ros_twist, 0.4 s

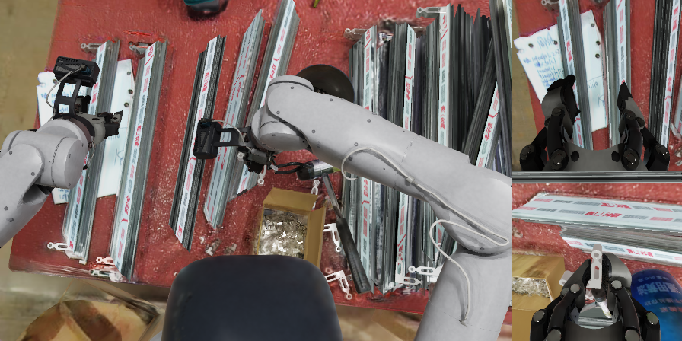R 411 4 84, -6 26 -96, 99 -10 -9, 13. L 479 284 136, 56 -8 -82, -14 -99 0, 53. Camera 169 -11 1094, 21 0 -98, 2 -100 0

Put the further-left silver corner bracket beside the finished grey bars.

right_twist: {linear: {x: -0.012, y: 0.016, z: 0.003}, angular: {x: 0.00, y: -0.01, z: -0.06}}
right_gripper: {position: 0.000}
left_twist: {linear: {x: 0.000, y: 0.000, z: 0.000}, angular: {x: 0.00, y: 0.00, z: 0.00}}
left_gripper: {position: 0.054}
